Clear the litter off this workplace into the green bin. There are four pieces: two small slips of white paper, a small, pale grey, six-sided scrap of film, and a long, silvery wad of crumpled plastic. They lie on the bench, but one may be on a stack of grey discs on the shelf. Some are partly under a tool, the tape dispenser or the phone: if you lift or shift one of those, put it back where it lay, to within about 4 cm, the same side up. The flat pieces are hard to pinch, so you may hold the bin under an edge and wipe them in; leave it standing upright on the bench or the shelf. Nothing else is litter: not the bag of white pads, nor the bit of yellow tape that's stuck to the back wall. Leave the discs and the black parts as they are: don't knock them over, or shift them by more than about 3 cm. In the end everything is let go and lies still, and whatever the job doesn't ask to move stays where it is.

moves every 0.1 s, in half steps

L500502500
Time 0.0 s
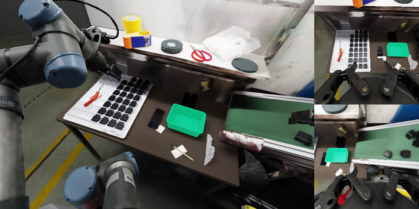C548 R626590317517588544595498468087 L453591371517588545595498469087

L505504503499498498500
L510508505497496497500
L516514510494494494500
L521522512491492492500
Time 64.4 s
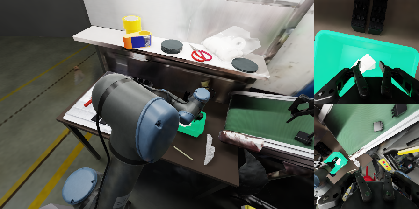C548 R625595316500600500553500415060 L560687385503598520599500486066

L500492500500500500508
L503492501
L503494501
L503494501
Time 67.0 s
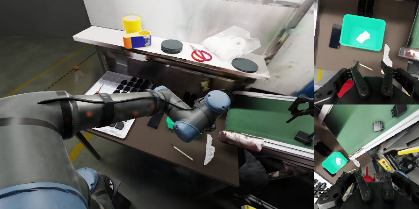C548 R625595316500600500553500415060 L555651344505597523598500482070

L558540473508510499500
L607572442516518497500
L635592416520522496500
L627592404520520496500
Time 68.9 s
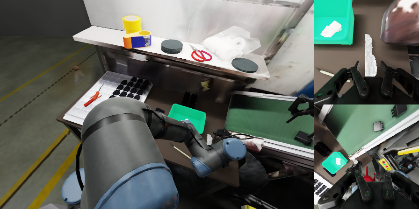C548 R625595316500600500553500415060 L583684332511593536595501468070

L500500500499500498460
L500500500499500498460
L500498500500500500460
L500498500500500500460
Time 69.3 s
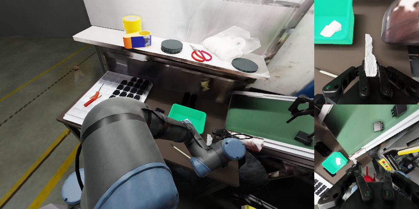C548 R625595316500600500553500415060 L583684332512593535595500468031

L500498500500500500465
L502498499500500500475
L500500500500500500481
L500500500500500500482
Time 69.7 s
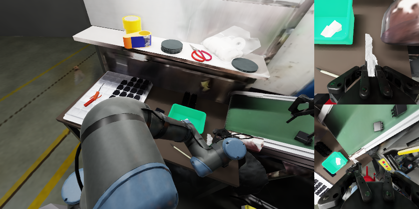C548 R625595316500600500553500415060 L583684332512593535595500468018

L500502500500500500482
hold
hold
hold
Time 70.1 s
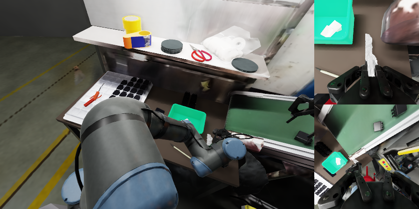C548 R625595316500600500553500415060 L583684332512593535595500468017

hold
L500494500
L500488500
L496480501
L492472502
L485468505
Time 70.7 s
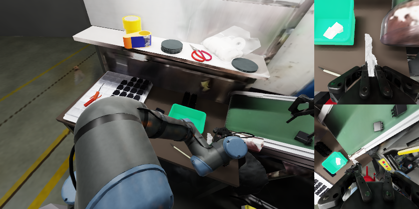C548 R625595316500600500553500415060 L582681332511593535595500468016

L481470506
L487482504
L494492502
hold
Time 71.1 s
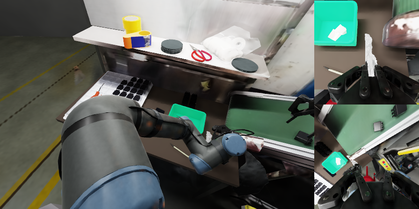C548 R625595316500600500553500415060 L580678333511593535595500468016

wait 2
L495468512
L486400540
L472336564
L471342560
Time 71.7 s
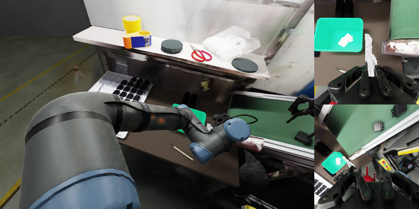C548 R625595316500600500553500415060 L577660340511593535595501468016

L482414529
L496476508
hold
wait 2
L500502506500496500490
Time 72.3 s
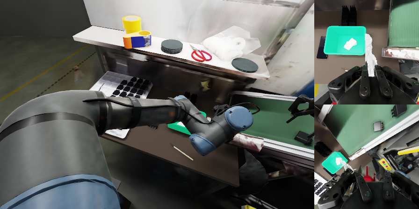C548 R625595316500600500553500415060 L576653342511593535595500469016

L496504520498486501490
L490510539498470501490
L482514561496454501490
L474518576496442499490
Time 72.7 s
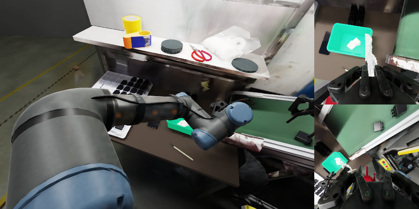C548 R625595316500600500553500415060 L574654349504593535599500488016

L467520586496434499490
L462522590498430501490
L460522591501430502490
L459520587501432502490
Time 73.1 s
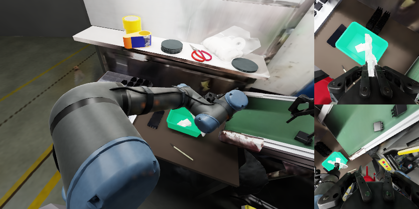C548 R625595316500600500553500415060 L567658365489594533595500530016

L458518579503438501490
L463516567503446503490
L469514552505458503490
L479508534503474503490
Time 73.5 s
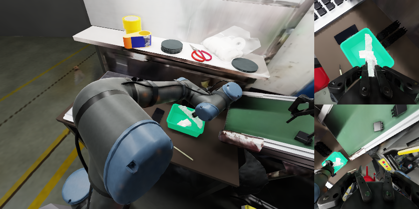C548 R625595316500600500553500415060 L561660376478593530581500559016

L490504516501488502490
L497502505
hold
hold
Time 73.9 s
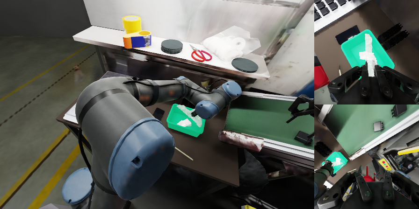C548 R625595316500600500553500415060 L560660378477593529579500561016

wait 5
L503542501
L503620501
L499652498
L496602495
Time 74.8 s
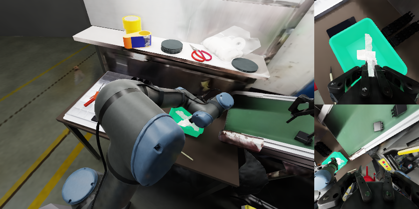C548 R625595316500600500553500415060 L560678378477593529579501561016

L497530497
hold
hold
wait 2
L500498500502500499531
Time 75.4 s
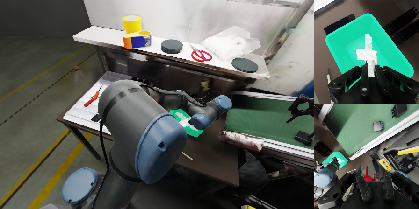C548 R625595316500600500553500415060 L560681378477593529579501561016

L500496500502500499531
L501494502500500500531
L502492499500500500519
L503494501499500498505
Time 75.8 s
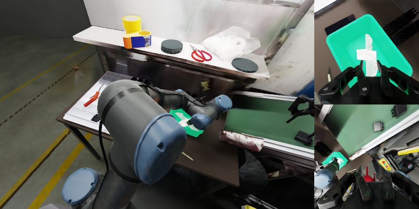C548 R625595316500600500553500415060 L560680378477593529579501561047

hold
hold
hold
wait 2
L504464494
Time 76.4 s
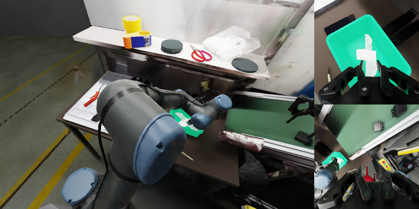C548 R625595316500600500553500415060 L560679378477593529579500561046

L515382481
L520304464
L515310462
L505396475
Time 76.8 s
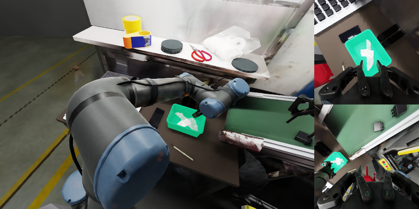C548 R625595316500600500553500415060 L562651372477593529579500561046

L501472491
hold
hold
hold
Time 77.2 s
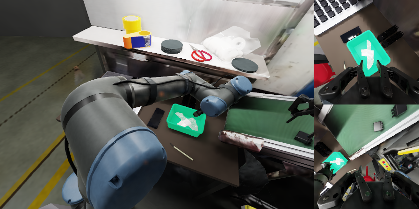C548 R625595316500600500553500415060 L563649372477593529579500561046

hold
hold
hold
hold
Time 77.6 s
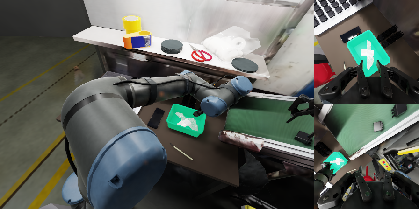C548 R625595316500600500553500415060 L563649372477593529579500561046

hold
hold
hold
hold
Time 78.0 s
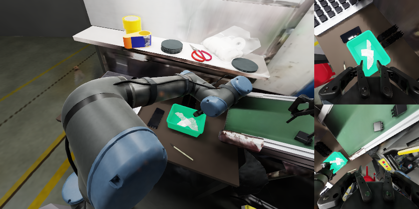C548 R625595316500600500553500415060 L563650372477593529579500561046

done
